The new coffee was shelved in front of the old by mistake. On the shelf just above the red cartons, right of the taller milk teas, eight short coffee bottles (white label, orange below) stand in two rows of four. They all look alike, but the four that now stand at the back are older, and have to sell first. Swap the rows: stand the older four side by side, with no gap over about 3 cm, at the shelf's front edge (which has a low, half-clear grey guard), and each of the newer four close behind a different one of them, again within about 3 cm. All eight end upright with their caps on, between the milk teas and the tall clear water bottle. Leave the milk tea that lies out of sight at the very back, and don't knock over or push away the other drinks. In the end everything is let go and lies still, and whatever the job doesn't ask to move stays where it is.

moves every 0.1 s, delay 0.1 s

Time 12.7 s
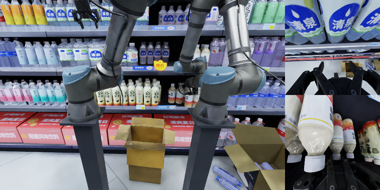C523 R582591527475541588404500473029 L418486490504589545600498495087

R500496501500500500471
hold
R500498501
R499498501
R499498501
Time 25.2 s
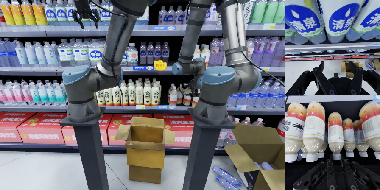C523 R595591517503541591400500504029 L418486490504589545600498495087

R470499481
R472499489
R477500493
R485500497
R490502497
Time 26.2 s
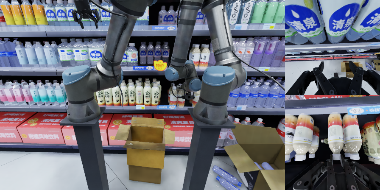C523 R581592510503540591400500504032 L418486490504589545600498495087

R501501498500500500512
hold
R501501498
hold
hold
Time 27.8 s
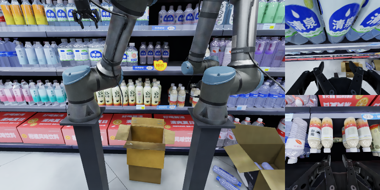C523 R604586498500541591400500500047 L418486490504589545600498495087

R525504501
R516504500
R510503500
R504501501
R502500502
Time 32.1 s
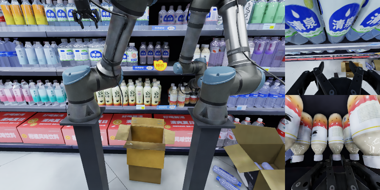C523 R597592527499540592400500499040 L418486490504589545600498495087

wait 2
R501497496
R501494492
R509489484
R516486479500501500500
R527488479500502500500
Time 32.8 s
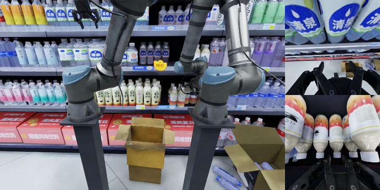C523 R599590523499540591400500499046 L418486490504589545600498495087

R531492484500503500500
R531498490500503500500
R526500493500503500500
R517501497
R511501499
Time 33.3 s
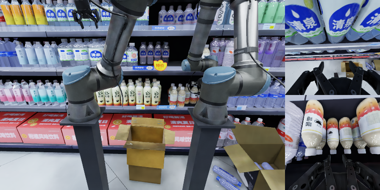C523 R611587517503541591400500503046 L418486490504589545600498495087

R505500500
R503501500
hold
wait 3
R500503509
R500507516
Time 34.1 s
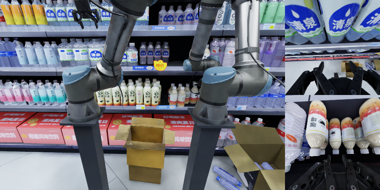C523 R613588517503540591400500504046 L418486490504589545600498495087

R500510523
R500511524
R500509520
R501507513
R501503505500500500460
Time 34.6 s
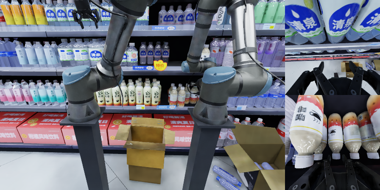C523 R613592526503540591400500504046 L418486490504589545600498495087

R500501502500500500460
R500497500500500500460
R500494500499500500471
R500494500500500500471
R500496501500500500471
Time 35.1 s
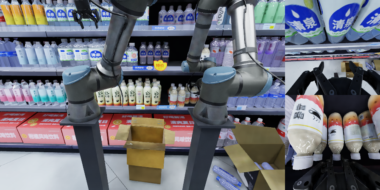C523 R614591527503541591400500504029 L418486490504589545600498495087

hold
hold
hold
hold
R499499496
R499499491
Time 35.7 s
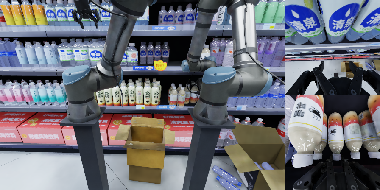C523 R614591527503541591400500504029 L418486490504589545600498495087

R497500478
R495500470
R487500466
R481500469
R474500476
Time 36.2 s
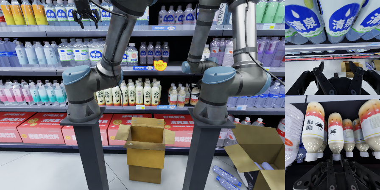C523 R610590516503541591400500504029 L418486490504589545600498495087

R472500482
R474500489
R479501492
R486501495
R490501496
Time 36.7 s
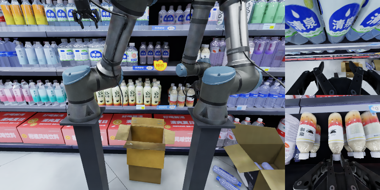C523 R599591510503541591400500503029 L418486490504589545600498495087

R496504498
R499506499
R501506499500500500518
R500503499500500500518
R500501499500500499518
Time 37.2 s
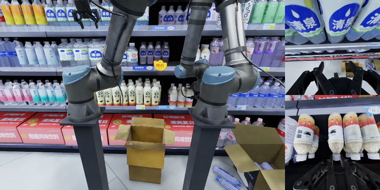C523 R598592510503540591400500503032 L418486490504589545600498495087

R501502498499500499512
R501502498
R500502498
hold
hold
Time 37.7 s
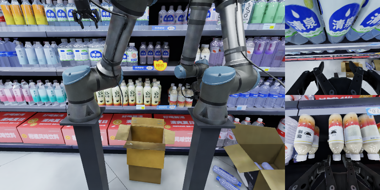C523 R598592509503541591400500503046 L418486490504589545600498495087

hold
hold
R501497496
R501493493
R507486486
R512482481
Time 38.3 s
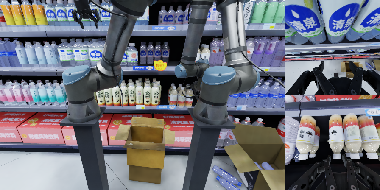C523 R598591507503541591400501503046 L418486490504589545600498495087

R525482479
R534485481
R544492486
R546496490
R543500496
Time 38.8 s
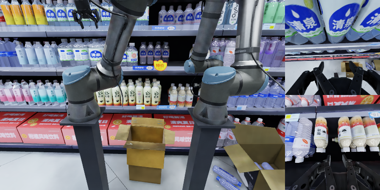C523 R612585499503541591400500503046 L418486490504589545600498495087

R538502497
R529504499
R524504500
R515503501
R511502501
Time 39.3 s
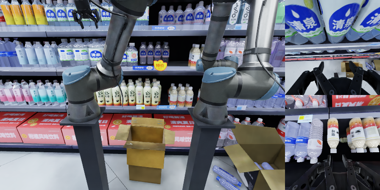C523 R626586497503541591400500503046 L418486490504589545600498495087

R504501501
R502500501
hold
hold
R500503509
R501506517
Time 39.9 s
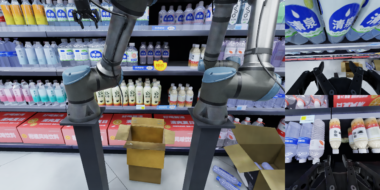C523 R628587498503541591400500503046 L418486490504589545600498495087

R501510524
R501511525
R500509520
R500505515
R500501507501500500460
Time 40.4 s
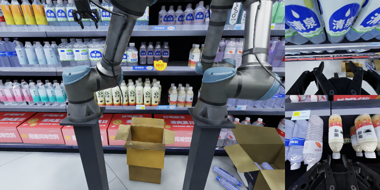C523 R629591507503541591400501503046 L418486490504589545600498495087

R500500503501500500460
R500497500500500500460
R500495500499500500470
R500495500500500500471
R500496502501500500471
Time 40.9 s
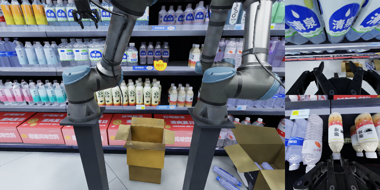C523 R629591508503541591400500503028 L418486490504589545600498495087

R500498501501500500472
hold
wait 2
R495499501
R489499501
R477499503
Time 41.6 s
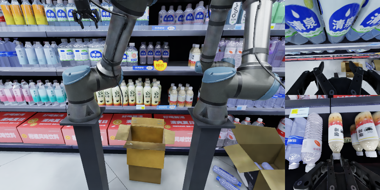C523 R628590508503541591400500503028 L418486490504589545600498495087

R469500506
R467500516
R470500524
R480499532
R486500534
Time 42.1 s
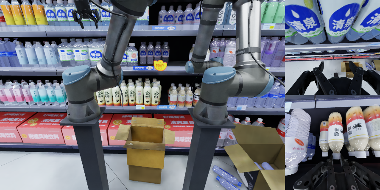C523 R615590514503540591400500503028 L418486490504589545600498495087

R496500530
R498501524
R501501516
R501501512
R501504505
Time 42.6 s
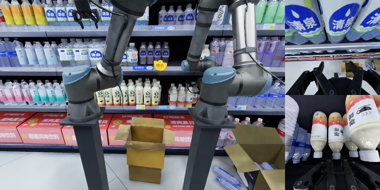C523 R613590526503540591400500503028 L418486490504589545600498495087

R501506502
R500505500500500500519
R500503500500500500519
R500501500500500500519
R501501499499500500513
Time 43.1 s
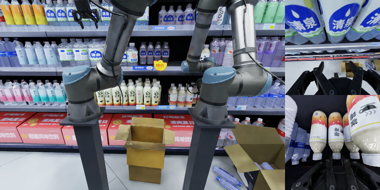C523 R613591527503540592400500503040 L418486490504589545600498495087

hold
hold
hold
hold
R500497496
R501494492
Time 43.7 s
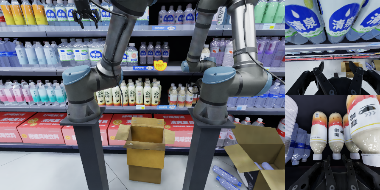C523 R613591526503541591400500503047 L418486490504589545600498495087

R508490482500501500500
R515488476
R525490474500503500500
R530495478500503500500
R530500484500503500500
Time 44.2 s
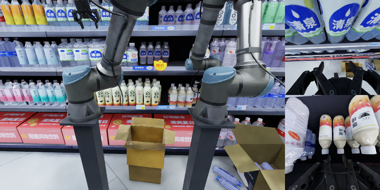C523 R619587518505541591400500506047 L418486490504589545600498495087

R526502489500502500500
R517502494
R511502497
R504501498
R502502499
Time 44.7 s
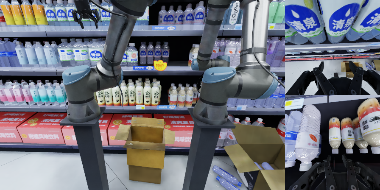C523 R628587514508540591400500508047 L418486490504589545600498495087

hold
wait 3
R500504507
R501507515
R502511522
R502511524
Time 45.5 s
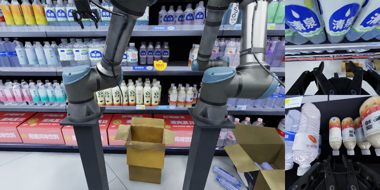C523 R629589518508540591400500508047 L418486490504589545600498495087

R501509519
R500506514
R500503505500501500460
R500501502500501500460
R500497500500501500460
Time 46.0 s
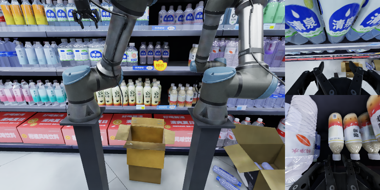C523 R630592524508540591400500509037 L418486490504589545600498495087

R499494500500500500470
R499495500500500500471
R499497500500500500471
hold
hold
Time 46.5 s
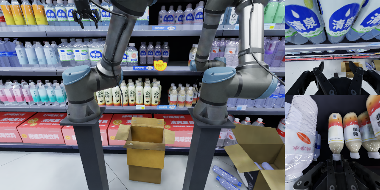C523 R630591524508541591400500509029 L418486490504589545600498495087

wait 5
R500500496
R500500491
R497500481
R494499474
R485499471
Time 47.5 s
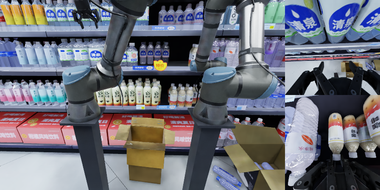C523 R629591520509541591400500509029 L418486490504589545600498495087

R478499474
R473500480
R474500485
R478500491
R482500494
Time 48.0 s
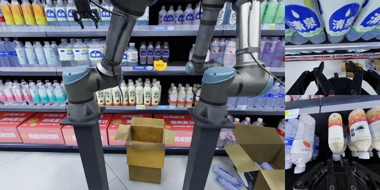C523 R619591510509541591400500509029 L418486490504589545600498495087

R488500497
R491501498
R496503499
R498506500
R500505500500500500518
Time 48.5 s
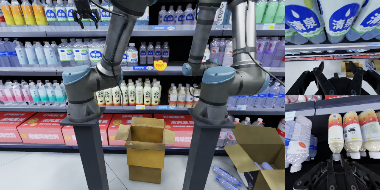C523 R614591508509540591400500509029 L418486490504589545600498495087

R500503500500500500518
R500501500500500500518
R500501499500500500512
hold
hold
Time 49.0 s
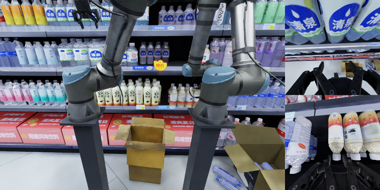C523 R614592508508540591400500509046 L418486490504589545600498495087

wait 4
R500497497
R499493493
R494484484500497500500
R490477478500495500500
R485473475500492500500
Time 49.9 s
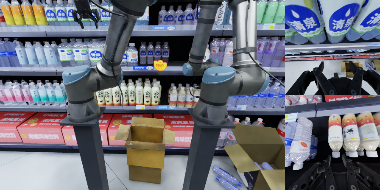C523 R613589505507541591400500507046 L418486490504589545600498495087

R484474477500491500500
R484479481500492500500
R487483485500493500500
R491489490500495500500
R494492493500496500500
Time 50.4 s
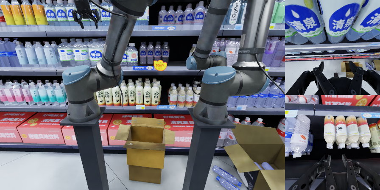C523 R606579496496541591400500496046 L418486490504589545600498495087

R498497496
R499499498
hold
hold
hold
